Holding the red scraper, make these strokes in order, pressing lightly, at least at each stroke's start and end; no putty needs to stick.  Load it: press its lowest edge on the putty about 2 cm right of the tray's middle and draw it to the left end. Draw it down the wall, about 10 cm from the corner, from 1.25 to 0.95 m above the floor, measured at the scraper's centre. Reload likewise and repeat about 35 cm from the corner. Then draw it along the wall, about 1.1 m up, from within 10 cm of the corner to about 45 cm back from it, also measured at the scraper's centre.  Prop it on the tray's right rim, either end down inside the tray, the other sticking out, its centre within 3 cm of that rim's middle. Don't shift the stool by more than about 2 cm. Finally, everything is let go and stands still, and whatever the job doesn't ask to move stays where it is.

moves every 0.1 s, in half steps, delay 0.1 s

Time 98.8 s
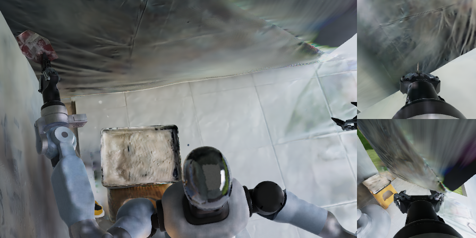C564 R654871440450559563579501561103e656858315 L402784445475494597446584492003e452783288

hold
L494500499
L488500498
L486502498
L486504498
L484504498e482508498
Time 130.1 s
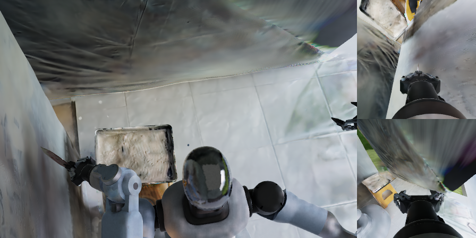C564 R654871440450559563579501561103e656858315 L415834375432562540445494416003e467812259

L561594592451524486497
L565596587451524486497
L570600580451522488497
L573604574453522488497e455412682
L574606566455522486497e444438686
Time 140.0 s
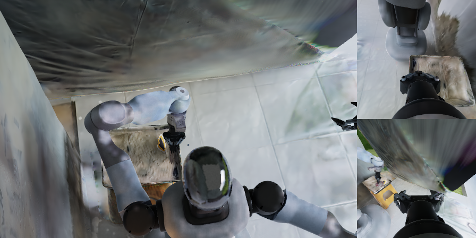C564 R654871440450559563579501561103e656858315 L498951424492592462401487490003e440834411

L482498498
L482498498
L486500498
L492500499
L496500499
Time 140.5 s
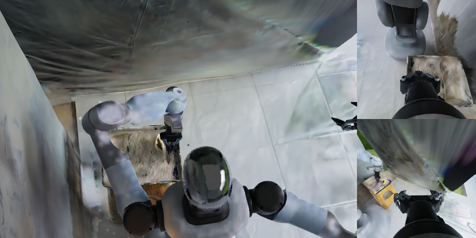C564 R654871440450559563579501561103e656858315 L495951424491592462401487490003e439832410

L496498501
L496498501
L496498501
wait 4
L498508500
L496516498
L514516500498500500514
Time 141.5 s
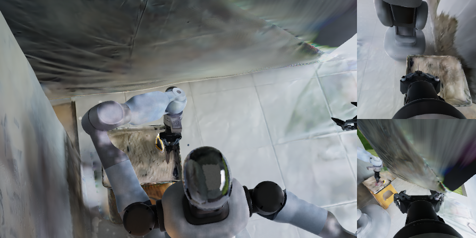C564 R654871440450559563579501561103e656858315 L494951424491592463401486490003e439832410

L532510502498500500514
L542512505500500500522
L539516507500500500514
L538522505500500500519
L535526507500498498513
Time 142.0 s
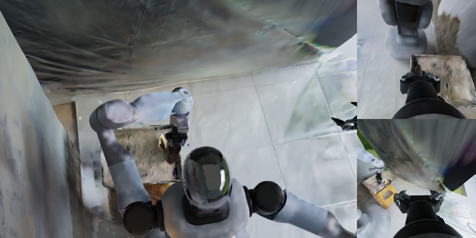C564 R654871440450559563579501561103e656858315 L501955425490592462402486490027e445836413

L531530506500500498521
L526534505500500500515
L520538503500500500525e511542511
L514542504500498500518e503546508
L512524500500498498540
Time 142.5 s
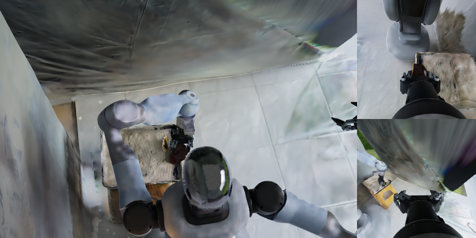C564 R654871440450559563579501561103e656858315 L507962426490592462401486491054e450842416

L512506500500500500537
L510476501500500500526
L510454501500500498510
L502426512
L498410516
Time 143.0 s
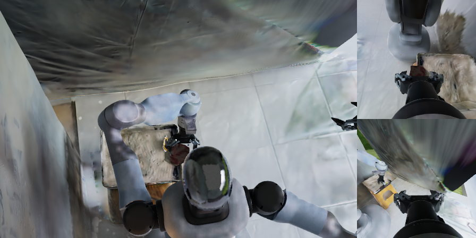C564 R654871440450559563579501561103e656858315 L508958426491592461401486490099e449841416

L491404525
L486408530
L487428527e502444484
L493446523e510450487
L492472513
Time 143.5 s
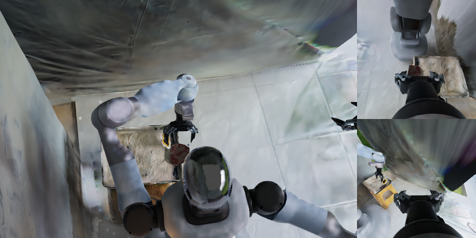C564 R654871440450559563579501561103e656858315 L506937431492592461401487490099e447829412

L497492508
hold
hold
hold
hold
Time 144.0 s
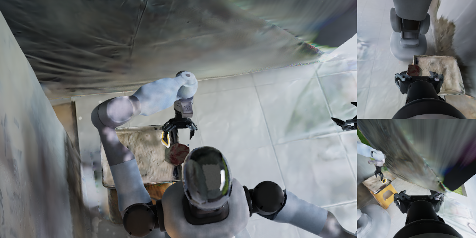C564 R654871440450559563579501561103e656858315 L505935432491592462401487490099e447826411

hold
hold
hold
hold
hold
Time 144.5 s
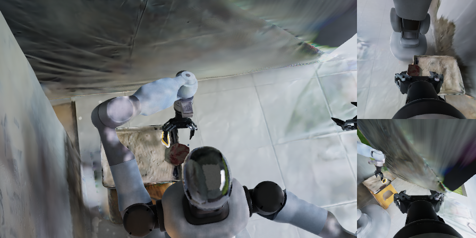C564 R654871440450559563579501561103e656858315 L505935432491592462401487490099e447826411

hold
hold
hold
hold
hold
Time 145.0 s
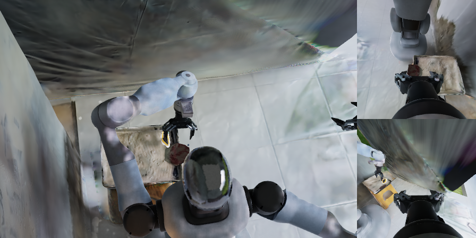C564 R654871440450559563579501561103e656858315 L505935432491592462401487490099e448826411

done
